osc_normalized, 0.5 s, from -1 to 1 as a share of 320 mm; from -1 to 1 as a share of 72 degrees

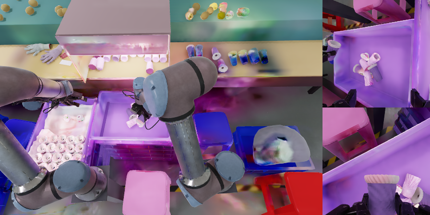R 395 62 -81, -11 6 -99, 56 83 -1, 45. L 477 427 1, 5 -63 -77, 5 77 -63, 88. Camera -150 -45 937, 51 -1 -86, -6 -100 -2

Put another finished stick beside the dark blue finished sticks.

[0.046, -0.378, 0.210, 0.006, 0.048, 0.100, 0.90, 0.000, 0.000, 0.000, 0.000, 0.000, 0.000, -1.00]
